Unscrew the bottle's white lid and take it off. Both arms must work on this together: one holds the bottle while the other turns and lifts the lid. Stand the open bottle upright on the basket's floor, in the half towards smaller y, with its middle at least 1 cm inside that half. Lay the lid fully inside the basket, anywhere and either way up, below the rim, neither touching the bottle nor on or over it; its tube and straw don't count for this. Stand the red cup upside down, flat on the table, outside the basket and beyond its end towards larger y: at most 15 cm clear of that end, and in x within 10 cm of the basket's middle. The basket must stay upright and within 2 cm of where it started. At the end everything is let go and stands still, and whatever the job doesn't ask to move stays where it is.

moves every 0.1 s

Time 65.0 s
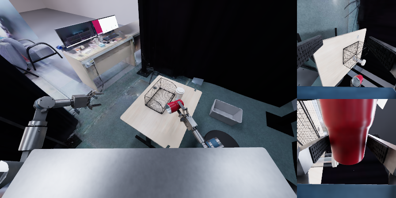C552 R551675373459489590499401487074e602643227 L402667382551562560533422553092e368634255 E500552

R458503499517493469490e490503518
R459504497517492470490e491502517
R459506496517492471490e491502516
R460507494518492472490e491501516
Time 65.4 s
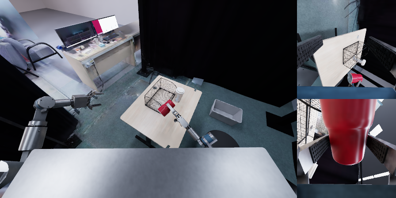C552 R536676372445488583462415463074e598644233 L402667382551562560533422553092e368634255 E500552

R462508492517492474490e492501515
R463508492517492475490e492500514
R466509491517492477490e493500514
R468508490517492479490e493500514
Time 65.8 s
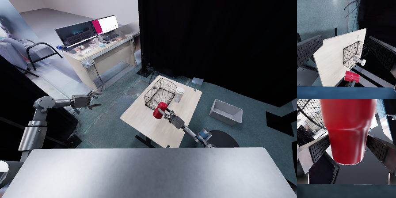C552 R519680368430492571440453436074e594644240 L402667382551562560533422553092e368634255 E500552

R472509490516493481490e493500513
R475509490515493483490e494499512
R478509491513493485490e494499511
R482508492511494488490e495499509
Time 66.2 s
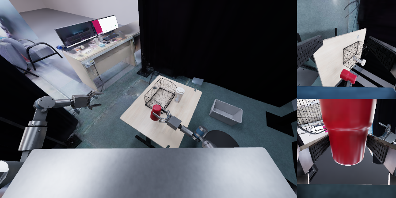C552 R508684364422495562439484422074e592644245 L402667382551562560533422553092e368634255 E500552

R484507492510495490490e496499508
R488506494508496492490e497500506
R491505495505497495490e498500504
R495503497502498497490e499500502
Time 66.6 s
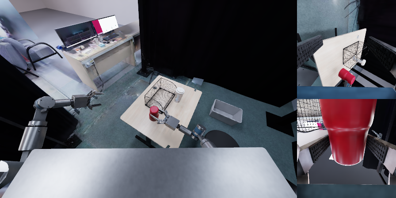C552 R504685362418497558442498418074e591643247 L402667382551562560533422553092e368634255 E500552

R499502499e500500500
R500502500
hold
hold
hold
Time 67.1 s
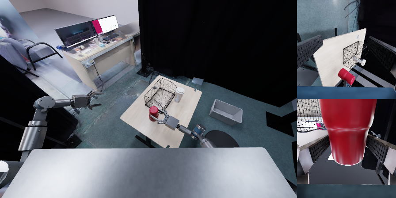C552 R503686361418498557443500418074e591643248 L402667382551562560533422553092e368634255 E500552

hold
hold
R500507500
R500512500
R500513500
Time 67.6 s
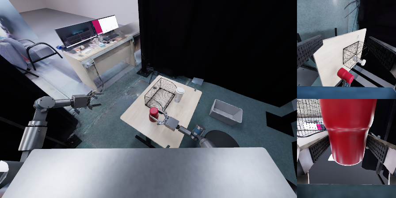C552 R503689361418498557443500418074e589643250 L402667382551562560533422553092e368634255 E500552

R500514500
R499513501
R499513501
R500509500
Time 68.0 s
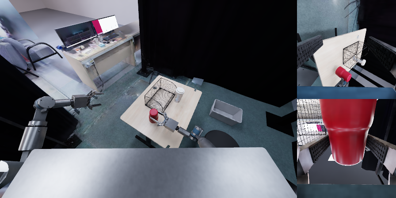C552 R503695361418498557443499418074e587641256 L402667382551562560533422553092e368634255 E500552

R500510500
R500513500
R499512501
R500513501
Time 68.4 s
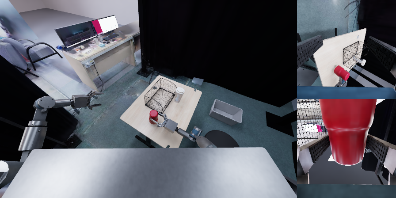C552 R503700361418498557443500418074e585639265 L402667382551562560533422553092e368635255 E500552

R499512502
R499511502
R500511500
R500507500
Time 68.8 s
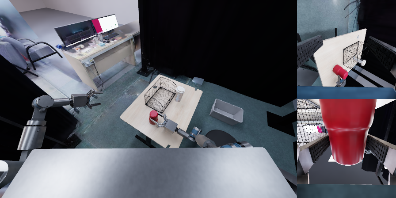C552 R507700360417498556444499417074e588635271 L406664380550562561533422553092e372633253 E500552

R499503501 L500497500
R499503501 L500497500
R500504500
R500502500501500500520 L500498500
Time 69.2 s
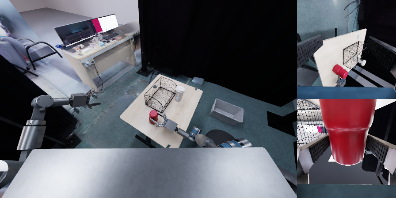C552 R506698360417498555445499417074e586632273 L404661379549562561532422553092e372631252 E500552

R500501500501500500520 L500498500
R500500500500500501518
R500501500500500501506
hold
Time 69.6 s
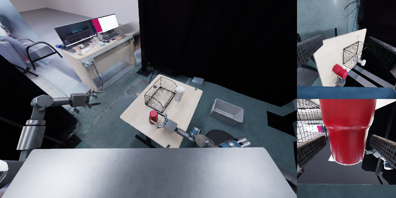C552 R506698360417497556444500417091e586632273 L404661379549562561532422553092e371631252 E500552

hold
hold
R504498497
R508494494
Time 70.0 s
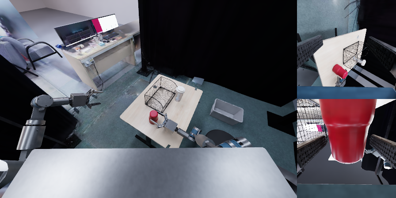C552 R506697360417496555445500417091e586632273 L404661379549562561532422553092e371631252 E500552

R510493493
R508492495e529527444 L500498500e499503501
R507492495e533534435 Le498508502
R509493488e526523448 L500505500
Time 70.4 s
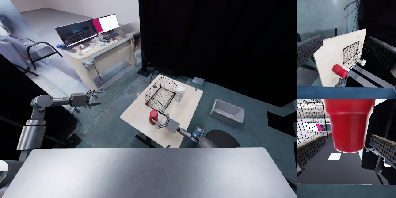C552 R511695358417496556444500417091e596640258 L406662380550562561533422553092e372633253 E500552

R510494489e516510469
R507493494e511507479
R506494493
R506492493
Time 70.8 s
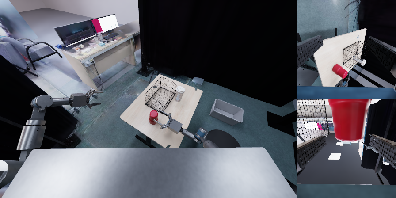C552 R514691356417496556444500417091e601642249 L406663380550562560533422553092e372633253 E500552

R507491492
R505492494
R505493494
R506491493
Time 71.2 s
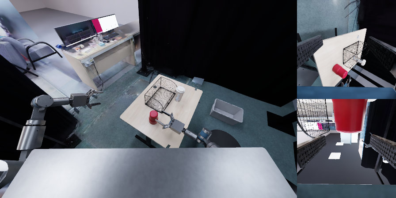C552 R517687354417496556444500417091e605642244 L406663380550562560533422553092e372633253 E500552

R506491492
R505493493
R502497496
R499500498
